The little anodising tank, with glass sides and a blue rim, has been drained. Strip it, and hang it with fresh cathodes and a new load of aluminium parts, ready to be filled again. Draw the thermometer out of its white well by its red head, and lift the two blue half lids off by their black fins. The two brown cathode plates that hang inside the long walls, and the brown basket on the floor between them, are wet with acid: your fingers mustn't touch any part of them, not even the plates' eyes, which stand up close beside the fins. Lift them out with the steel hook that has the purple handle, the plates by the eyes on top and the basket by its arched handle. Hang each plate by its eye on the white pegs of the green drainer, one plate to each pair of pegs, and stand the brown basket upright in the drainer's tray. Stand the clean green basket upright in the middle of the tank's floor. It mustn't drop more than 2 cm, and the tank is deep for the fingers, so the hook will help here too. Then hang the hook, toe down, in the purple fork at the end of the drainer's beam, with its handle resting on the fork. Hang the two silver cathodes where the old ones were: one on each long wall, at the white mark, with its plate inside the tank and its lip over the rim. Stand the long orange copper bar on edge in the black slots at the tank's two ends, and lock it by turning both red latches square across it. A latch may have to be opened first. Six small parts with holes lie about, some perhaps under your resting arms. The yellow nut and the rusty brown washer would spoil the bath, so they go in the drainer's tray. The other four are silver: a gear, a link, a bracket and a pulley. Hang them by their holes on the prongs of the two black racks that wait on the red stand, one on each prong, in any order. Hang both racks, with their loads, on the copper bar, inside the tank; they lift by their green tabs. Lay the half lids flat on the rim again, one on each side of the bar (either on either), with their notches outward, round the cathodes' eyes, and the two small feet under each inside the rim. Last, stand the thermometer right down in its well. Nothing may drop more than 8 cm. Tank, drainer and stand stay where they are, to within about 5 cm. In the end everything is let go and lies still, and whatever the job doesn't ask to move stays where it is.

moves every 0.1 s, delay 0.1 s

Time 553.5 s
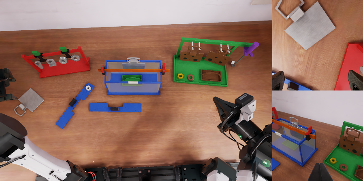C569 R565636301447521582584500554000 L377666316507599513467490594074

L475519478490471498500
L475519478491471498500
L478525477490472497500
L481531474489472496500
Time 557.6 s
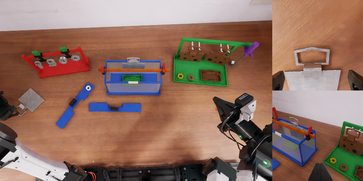C569 R565636301447521582584500554000 L364690303502600509420497560074

L509532497495500497500
L508528498495500497500
L507524498495500497500
L507525499496500497500
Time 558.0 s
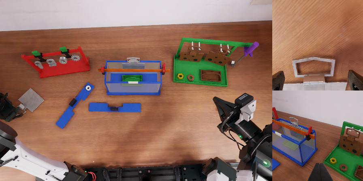C569 R565636301447521582584500554000 L365695303503600507420498560074

L507523498496500497500
L506516499497501498500
L504509500498501498500
L503508500
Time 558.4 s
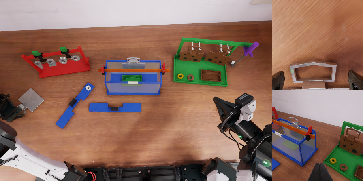C569 R565636301447521582584500554000 L365697303503600507420498560074

L504508500
L503508500
L503508500
L504508500
L503508500
L504508500
L503508500
L503508500
L503508500
L503508500
L503508500
L503508501
L504508501
L505508502
L505508501
L505509501
L505509501
L505509501
L505509501
L505509501
L504508500
L503505500
L501502499
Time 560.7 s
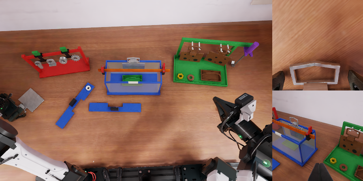C569 R565636301447521582584500554000 L366698303504600506421499561074

L501502499
L501502500
L501502500
L501502500
L501502500
L501502500
L501502500
L501502500
L500502500
L500502500500499500460
L500502500500499500460
L500502499500500500460
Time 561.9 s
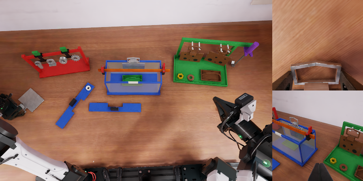C569 R565636301447521582584500554000 L366698303504600506421500561054

L500502500500500500460
L500502500500500500460
L495478503503499503490
L490454507506499506490
L491443507506501508490
